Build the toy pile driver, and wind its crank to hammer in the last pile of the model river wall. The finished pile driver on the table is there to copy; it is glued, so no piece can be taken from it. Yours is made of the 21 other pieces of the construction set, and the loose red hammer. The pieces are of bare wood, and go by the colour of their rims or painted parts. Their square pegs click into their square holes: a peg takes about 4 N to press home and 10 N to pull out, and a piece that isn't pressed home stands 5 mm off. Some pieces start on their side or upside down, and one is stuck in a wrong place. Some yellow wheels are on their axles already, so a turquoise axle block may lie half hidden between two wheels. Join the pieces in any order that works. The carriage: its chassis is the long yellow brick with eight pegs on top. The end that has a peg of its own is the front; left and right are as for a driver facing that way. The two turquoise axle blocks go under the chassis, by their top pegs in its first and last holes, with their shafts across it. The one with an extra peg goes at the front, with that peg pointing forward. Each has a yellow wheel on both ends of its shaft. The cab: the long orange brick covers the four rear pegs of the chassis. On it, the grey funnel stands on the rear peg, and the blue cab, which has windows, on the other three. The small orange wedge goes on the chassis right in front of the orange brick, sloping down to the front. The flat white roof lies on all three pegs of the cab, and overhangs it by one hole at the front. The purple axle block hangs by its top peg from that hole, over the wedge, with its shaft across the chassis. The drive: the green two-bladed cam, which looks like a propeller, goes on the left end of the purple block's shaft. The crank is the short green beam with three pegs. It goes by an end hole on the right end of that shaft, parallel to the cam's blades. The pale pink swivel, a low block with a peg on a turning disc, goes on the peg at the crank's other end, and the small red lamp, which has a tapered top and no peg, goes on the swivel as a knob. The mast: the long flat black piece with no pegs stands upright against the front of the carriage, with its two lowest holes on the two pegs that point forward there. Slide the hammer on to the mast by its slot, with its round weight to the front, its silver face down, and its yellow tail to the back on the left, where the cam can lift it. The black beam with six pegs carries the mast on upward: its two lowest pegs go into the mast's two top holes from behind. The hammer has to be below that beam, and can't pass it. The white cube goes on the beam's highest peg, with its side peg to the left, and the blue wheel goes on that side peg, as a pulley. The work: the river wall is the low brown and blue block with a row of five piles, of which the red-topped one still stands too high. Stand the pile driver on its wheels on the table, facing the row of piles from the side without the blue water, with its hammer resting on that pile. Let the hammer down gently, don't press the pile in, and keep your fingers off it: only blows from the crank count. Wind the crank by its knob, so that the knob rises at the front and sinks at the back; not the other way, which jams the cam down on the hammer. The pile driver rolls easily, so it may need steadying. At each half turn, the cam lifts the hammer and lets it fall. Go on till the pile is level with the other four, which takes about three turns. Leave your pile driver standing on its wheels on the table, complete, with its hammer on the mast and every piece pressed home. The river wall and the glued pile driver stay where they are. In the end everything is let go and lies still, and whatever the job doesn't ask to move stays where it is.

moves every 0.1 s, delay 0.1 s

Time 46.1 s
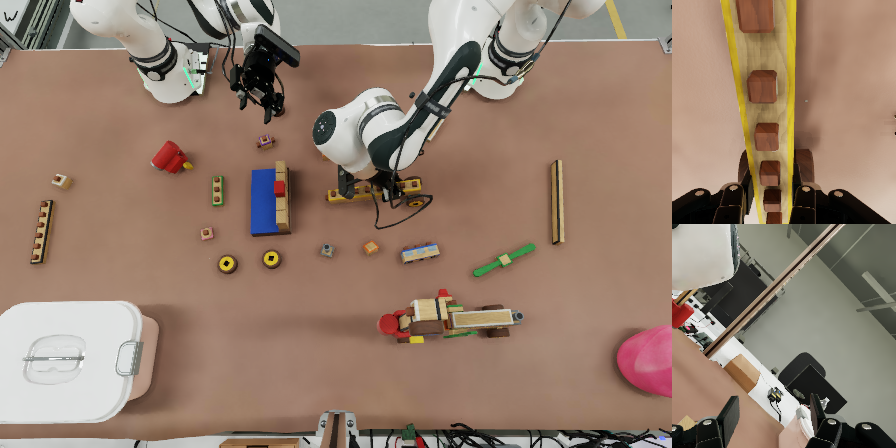C569 R445663383502490400431428505064e384566459 L536718362555583504498497600033e579591414

R503502500 L501502485495504498490
R502502500 L500503485495505498490
R502502500 L500502485495505498490
R502502500 L500501485495505498490
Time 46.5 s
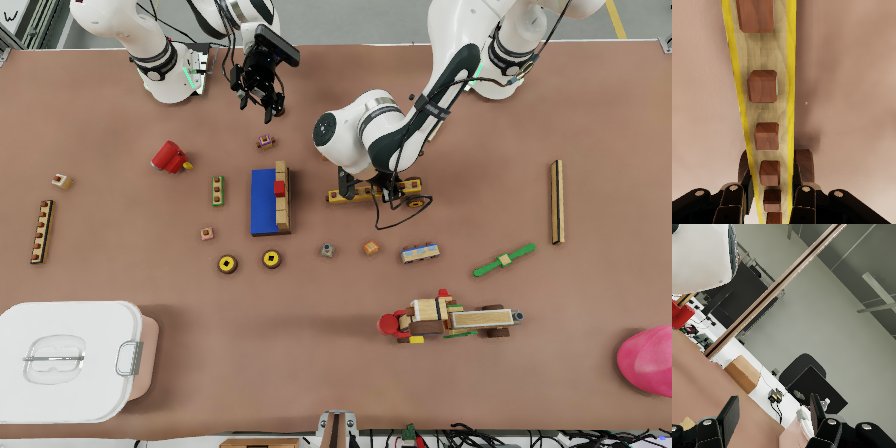C569 R445663383503490401431428505064e384566459 L536719362555583504498497600033e578591414

R502502500 L500501485495505498490
R502502500 L500501485495505498490
R502502500 L500501485495505498490
R502502500 L500501485495505498490
R502502500 L500501488496504499490
R502501500 L500500492497502499490
L500500495
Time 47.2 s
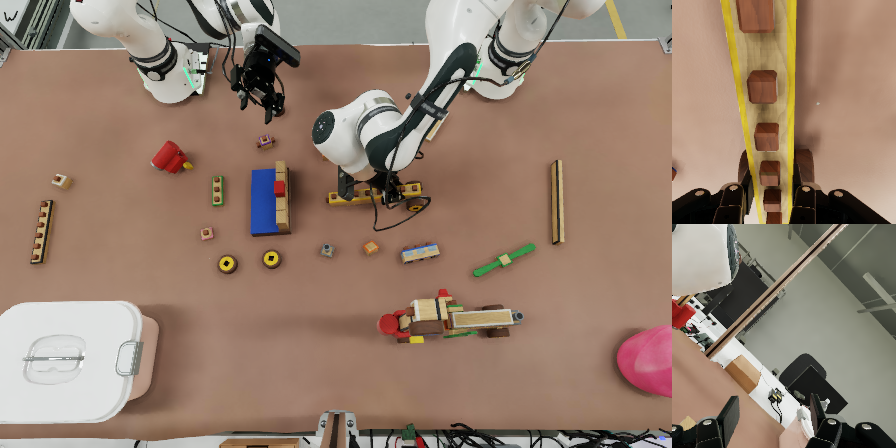C569 R445664383503490401431428505064e385566459 L536719359556583499501500600033e578591414

L500500497
L500500498
hold
hold
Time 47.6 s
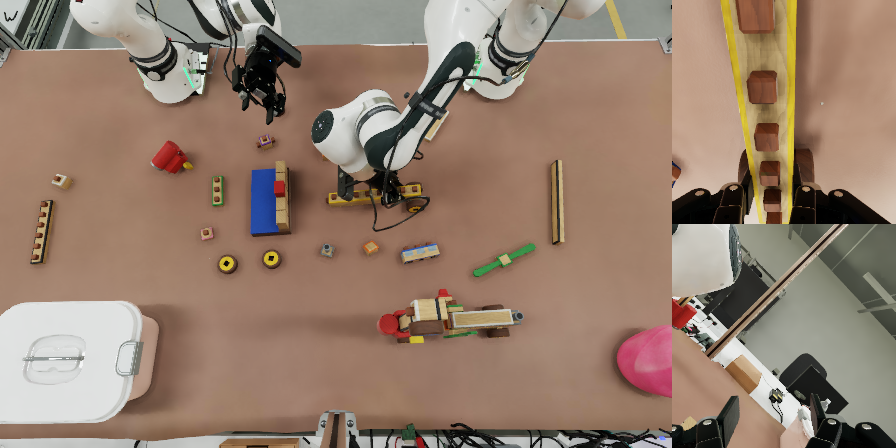C569 R446664383503490400431428505064e385566459 L536719359557582498502501600033e577591414

hold
hold
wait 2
L500500500
L500500501500500500533
